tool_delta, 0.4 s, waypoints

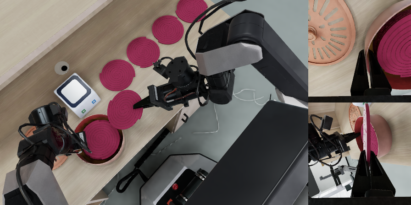R -46 726 229, -87 47 -12, 47 88 5, 4. L -248 809 130, -3 99 14, 97 0 25, 3. Camera 856, 0 95 31, 100 0 0

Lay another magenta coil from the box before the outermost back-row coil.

R541522456493514509497 L499500501500500499513
